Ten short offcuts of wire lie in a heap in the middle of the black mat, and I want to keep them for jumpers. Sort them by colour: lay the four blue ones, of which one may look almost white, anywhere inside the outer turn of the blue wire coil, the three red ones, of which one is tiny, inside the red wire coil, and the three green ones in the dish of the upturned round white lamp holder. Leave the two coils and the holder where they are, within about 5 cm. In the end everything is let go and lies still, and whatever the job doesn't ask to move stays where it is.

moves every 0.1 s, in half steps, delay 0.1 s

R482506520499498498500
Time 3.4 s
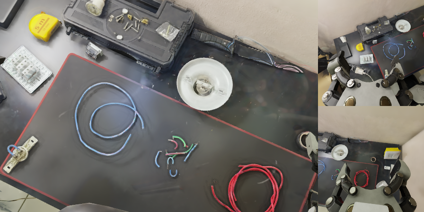C574 R578672282524558578596499471121e578684173 L414669332562557555566501425121e370677235

R464512540498496494500
R436522567496490489500e518484562
R420526586496486484500e514480583
R425530582493484481460
R428530572491484482460
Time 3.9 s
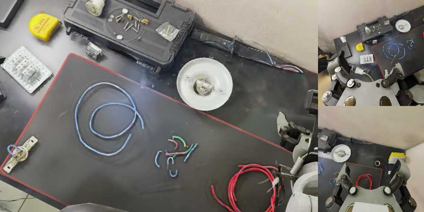C574 R566678295525558577597489477115e579682186 L414669332562557555566501425121e370677235

R417550561480480482460
R406572557469476482460e481480592
R402588539461470483460e482472589
R406592523454468482460
R408594500447468487464
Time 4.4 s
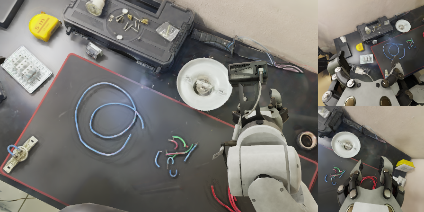C574 R545696307520574564596471504040e575677207 L414669332562557555566501425121e370677235

R407592488447466491478
R422580477447462491491
R412580462441458498500e464434581
R416568458444458501500e455448572
R424558461452460504500
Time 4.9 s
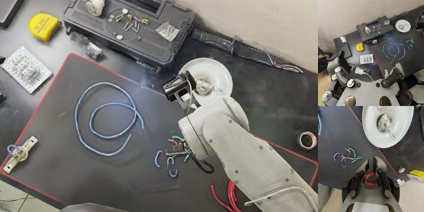C574 R521720299506597522585484550011e570663227 L414669332562557555566501425121e370677235

R442550474467472504500
R460544486480484504500e463484530
R479526491488492503500e481482518
R501504504
R501498504
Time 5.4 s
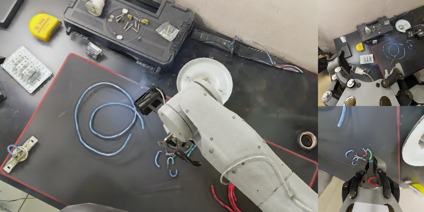C574 R510730294500600500574500567011e561659235 L414669332562557555566501425121e370677235

hold
hold
R497514499
R497528497
R498532494
R498528494e499482509
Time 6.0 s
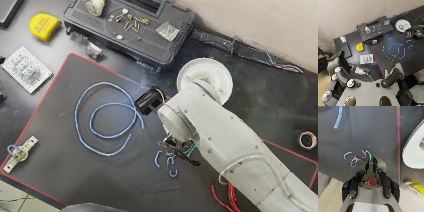C574 R510733294501600500574499567011e560659236 L414669332562557555566501425121e370677235

R497522499e501472513
R509512505
R505510502
R500508500
R500506500502500499489e499484507
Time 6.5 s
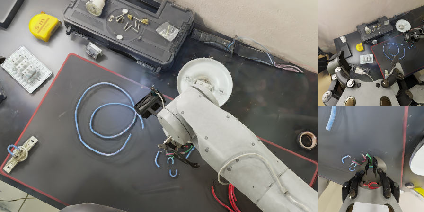C574 R510737294501600500574500567011e560656237 L414669332562557555566501425121e370677235

R499504498500500500489e499482507
R505500502
hold
hold
R498488501
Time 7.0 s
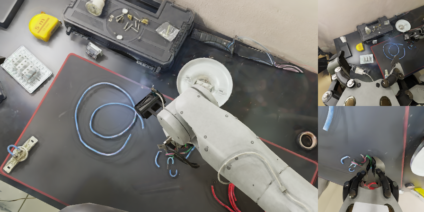C574 R510738294501600500574499567004e560654238 L414669332562557555566501425121e370677235

R498476501
R499454503
R503438503e514448509
R502456506e510456509
R509484507
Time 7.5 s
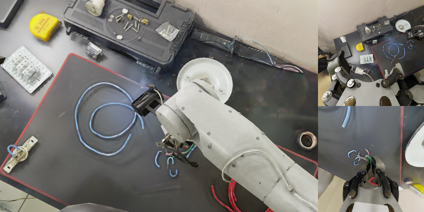C574 R509729293500600499574501567004e561649239 L414669332562557555566501425121e370677235

R504500500
hold
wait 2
R510488524504498499497
R517478547506494500497
R523474573511490500497
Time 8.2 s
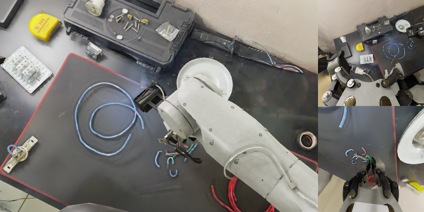C574 R511727297501600501573499569004e561646240 L414669332562557555566501425121e370677235

R525474589513490501497e471470520
R524488587511490500497e461476522
R528500581510490498497
R517520553506496498497
R507532529
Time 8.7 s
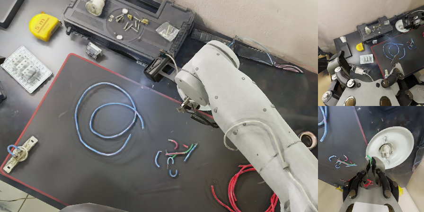C574 R518724317500599510566492574004e554642244 L414669332562557555566501425121e370677235

R497528508500498500514
R496514500500498500508
R497506497
R499504496
R499504496
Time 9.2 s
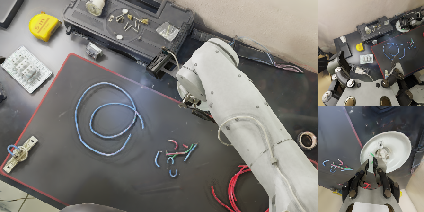C574 R518728319500599511566491575012e550644245 L414669332562557555566501425121e370677235

R499504498
R499502498
hold
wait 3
R498486490
R494470481498498501500
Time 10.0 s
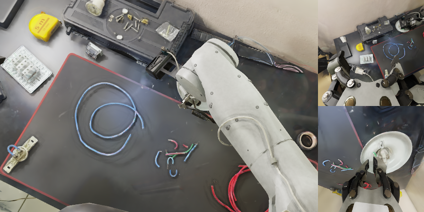C574 R518728318500599511566492575011e551644244 L414669332562557555566501425121e370677235

R493468460496494500500
R491478439496490500500
R488494427494488500500
R493504428493486499500
R491520428493486499500
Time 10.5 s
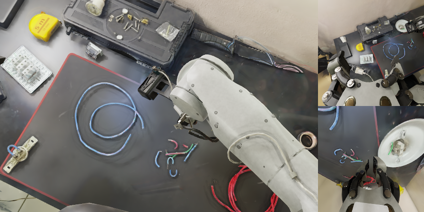C574 R514724304500600505559496580011e560641241 L414669332562557555566501425121e370677235

R491532430493488499500e520492492
R494538442493490499500e511494496
R499532460497492497500
R501516482
R501506493
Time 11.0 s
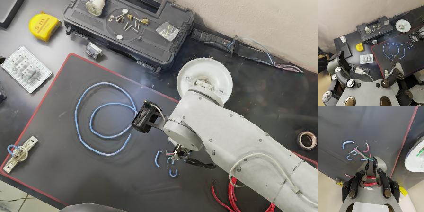C574 R512731290501600501551499586011e564641239 L414669332562557555566501425121e370677235

hold
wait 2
R503512501
R501524502
R501528497
R497522497
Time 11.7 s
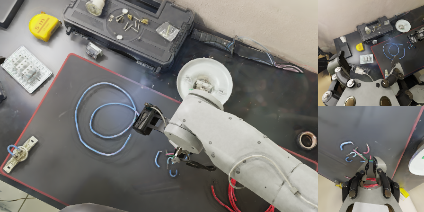C574 R512735290501600501552499586011e564643239 L414669332562557555566501425121e370677235

R497516499
R497512499
R499506498498500501489
R500502500498500501489e495492504
Re495492504
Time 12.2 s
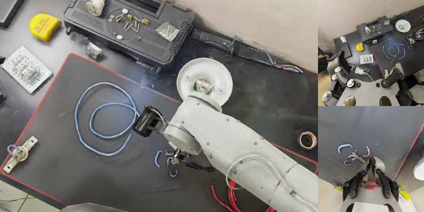C574 R512738290501600500552500585003e563644239 L414669332562557555566501425121e370677235

hold
hold
hold
R500488500
R500476500
R499452503
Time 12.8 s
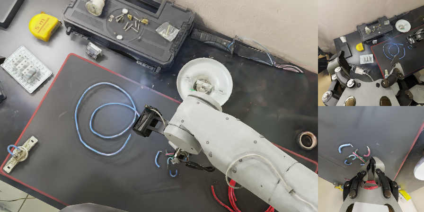C574 R512737289501600499552500586002e563643240 L414669332562557555566501425121e370677235

R500436504
R500456506
R502482506
R501496502
R501496502
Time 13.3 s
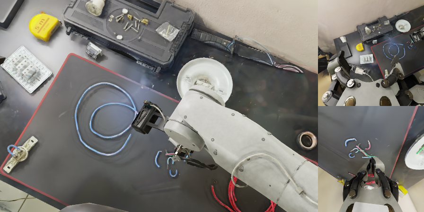C574 R512729290501600500552500586002e565639239 L414669332562557555566501425121e370677235

R498496501
hold
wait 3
R519498484
R537496468499500498499
R568496445497500497499
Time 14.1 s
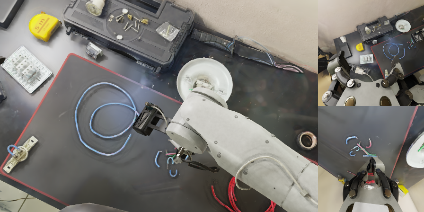C574 R513728288500600500552500586002e566638239 L414669332562557555566501425121e370677235

R589496426495500498499
R604498415494502496499
R603500413
R596504418497500497499
R590504423495502498499
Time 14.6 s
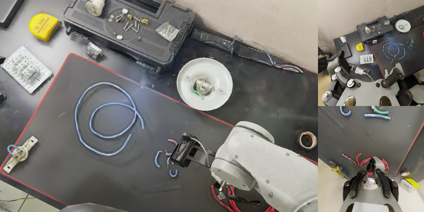C574 R536727269503600497552501586002e585634223 L414669332562557555566501425121e370677235

R567522441
R549538457
R525548471
R510550483
R503532490496498500514
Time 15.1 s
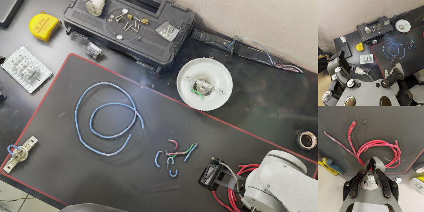C574 R549734258504600496553502585002e593634211 L414669332562557555566501425121e370677235

R499516492496498500511
R497506497498500501507
R499504496
R499504496
R499504496
R499504498
hold
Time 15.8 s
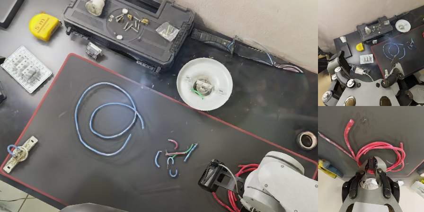C574 R549737258504600494552503585012e593636211 L414669332562557555566501425121e370677235

hold
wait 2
R496474501
R493450505
R470444532504498500500
R447454551506500500500
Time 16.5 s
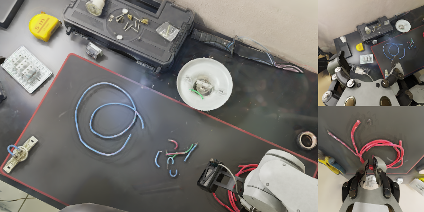C574 R547731258504600493552504585012e592634213 L414669332562557555566501425121e370677235

R415474573507500501500
R398490588507498501500
R388498590505498502500
R383500590
R389508583505498502500
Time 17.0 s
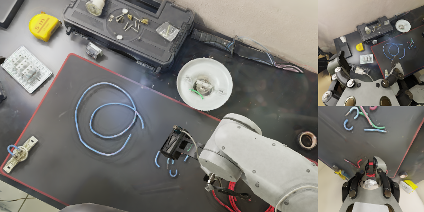C574 R526727277503600497553501585012e578635230 L414669332562557555566501425121e370677235

R395518577505498502500
R422522557
R441522541501500504500
R469512519
R487502505
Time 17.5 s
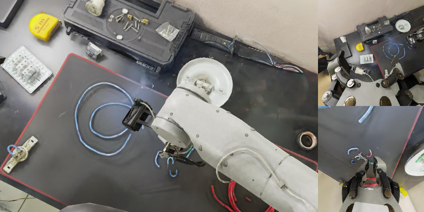C574 R506732292501600500552500585012e559641242 L414669332562557555566501425121e370677235

R497498503
hold
hold
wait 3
R500512500
R500524500
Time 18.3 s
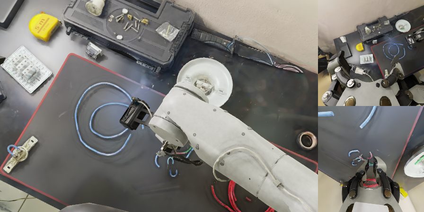C574 R505732293500600500552500585012e558642242 L414669332562557555566501425121e370677235

R499528498
R501524497
R501518497
R502514499
R502508499499498498488
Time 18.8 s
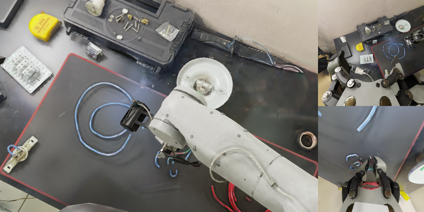C574 R505737292500600500552500585012e557644242 L414669332562557555566501425121e370677235

R502502499499498498488e495492504
hold
hold
hold
R503488501
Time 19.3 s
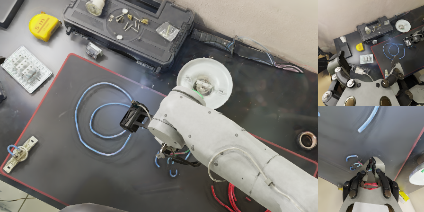C574 R505738292501600500552500586004e556643243 L414669332562557555566501425121e370677235

R503476501
R501454502
R499438503
R500456504
R500484504
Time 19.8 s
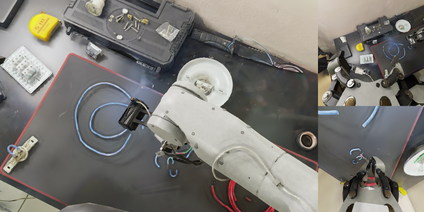C574 R505730292501600499551500586004e558640243 L414669332562557555566501425121e370677235

hold
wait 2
R524496486
R547494472
R587494454502500499497
R611496438502498499497
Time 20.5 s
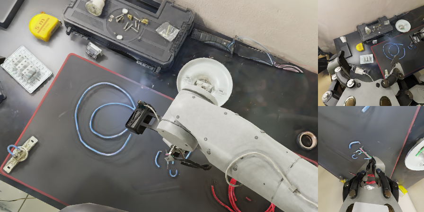C574 R511728288501600500551500586004e565637239 L414669332562557555566501425121e370677235

R625498430
R624498429498498501497
R622498429
R619500431500500500497
R592518446
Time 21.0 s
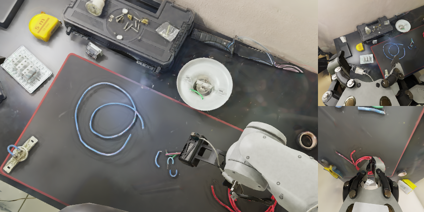C574 R541727271501600500548499588004e587632220 L414669332562557555566501425121e370677235

R570536459e534522439
R537546474e515532468
R510552483
R500532494498498501514
R498516494498498501508
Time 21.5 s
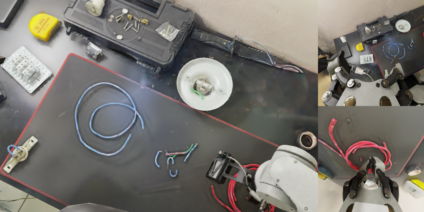C574 R553736264501600501548499588005e594636209 L414669332562557555566501425121e370677235

R497504499
R499504498
hold
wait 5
R496476500
R494454500
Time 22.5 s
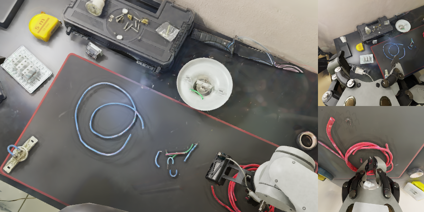C574 R553737264501600500548500588012e593636210 L414669332562557555566501425121e370677235

R472446511502498499516
R453450517502498499516
R415470523503496501510
R391486529
R372498525500494500500
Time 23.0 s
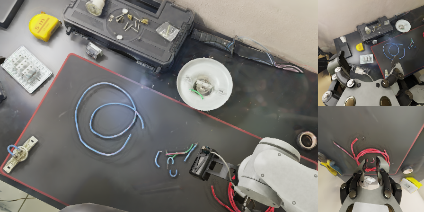C574 R540728266501600500547499588027e590634216 L414669332562557555566501425121e370677235

R368502525500494500500
R373508523501494502500
R383516521
R413520515
R435520511500496500500
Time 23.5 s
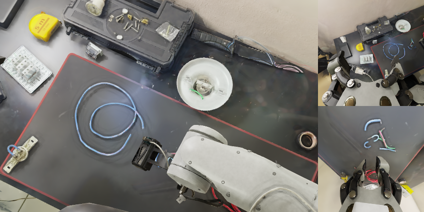C574 R511730272501600500544499590027e574639233 L414669332562557555566501425121e370677235

R467512504
R487502501
hold
hold
R501510502
R501522502
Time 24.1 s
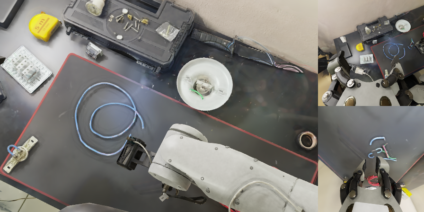C574 R505732273501600500543499590027e568641237 L414669332562557555566501425121e370677235

R501526497
R499524498
R499516498
R499512498
R500506500500500500473e495492504
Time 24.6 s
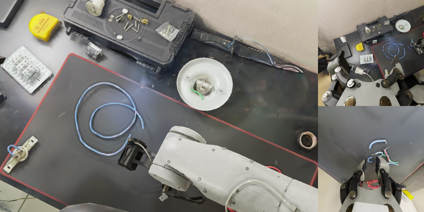C574 R505737273501600501543499590027e567643237 L414669332562557555566501425121e370677235

R500502500500500500473e495490504
R500500500500500500483
R500500500500500500483
R500500500500500500483
hold
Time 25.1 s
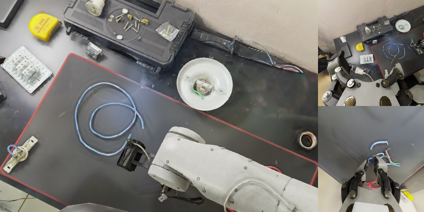C574 R504737273500600500543500590018e566642238 L414669332562557555566501425121e370677235

R500488500
R500476500
R501454504
R502440506
R502458506
R502484506
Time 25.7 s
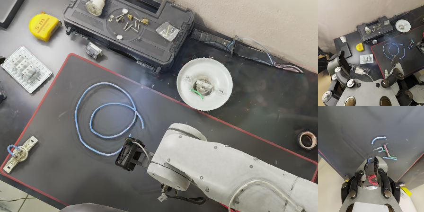C574 R504729272500600500543500590018e567639238 L414669332562557555566501425121e370677235

R503496501
hold
hold
R501498502
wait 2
R484488519503512501490
R467478537504522500490
R438476566507526501490
R418480585506530504490
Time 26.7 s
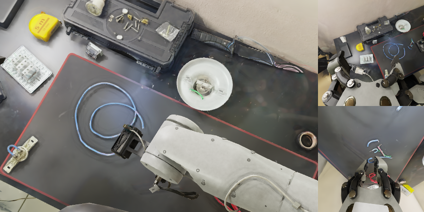C574 R501725279501600502553498585018e564638240 L414669332562557555566501425121e370677235

R404490593507534506490
R403498591507536508490
R412508576507534508490
R425516565505532507490
R446538543502524506490
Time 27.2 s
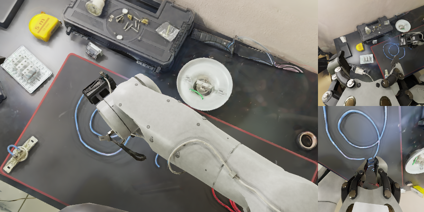C574 R482723300498600509575496565018e543642247 L414669332562557555566501425121e370677235

R461556526502518506490
R480562508501510502490
R491556499
R494534496499498498514
R496516495499498498508
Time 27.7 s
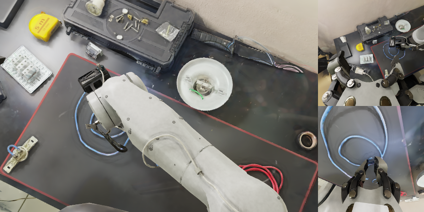C574 R474735307496599512584497554018e529650246 L414669332562557555566501425121e370677235

R497506497500498500505
R499506498
R499504498
R499504498
hold
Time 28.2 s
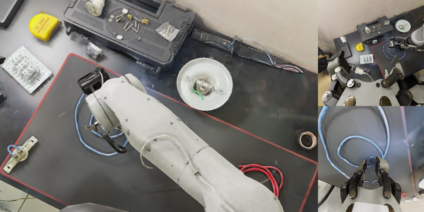C574 R474736307496599511584497554025e528650246 L414669332562557555566501425121e370677235

hold
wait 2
R501478497
R502454495
R512440491497498499487
R521440483495494498487
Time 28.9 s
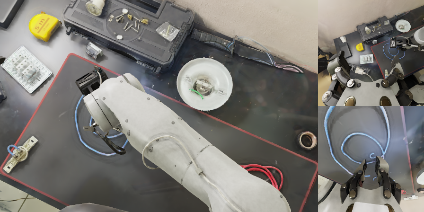C574 R474731305497599510583497555023e531648246 L414669332562557555566501425121e370677235

R536456466495492498493
R547472451495492498500
R559492433494492496500
R565502425494490496500
R565518426494490496500
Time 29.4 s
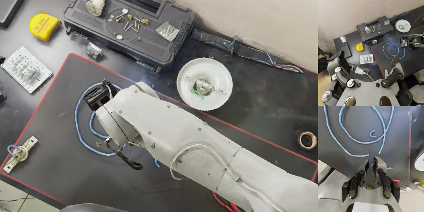C574 R483725292498600505578498562013e546643246 L414669332562557555566501425121e370677235

R562530434494492496500
R546532449494494496500
R534532461495496498500e526494490
R517520478e514492497
R513504495
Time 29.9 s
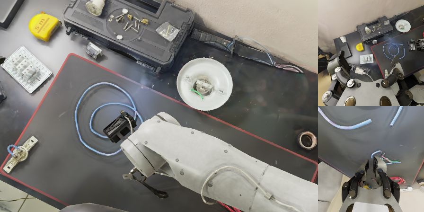C574 R494732278500600500574500567013e558643242 L414669332562557555566501425121e370677235

R503496503
R503496503
R503498503
R501498502
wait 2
R499510503500510500500
R500522504500518500500
R497526499500510500500
R496526495
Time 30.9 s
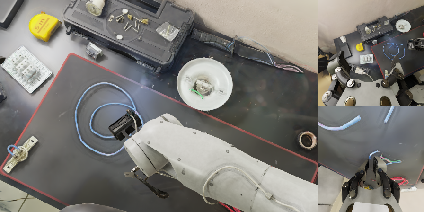C574 R495734279501600500578499562013e558644242 L414669332562557555566501425121e370677235

R497520497
R499514496
R497508497498500501487
R497504497498500501487
R497502497
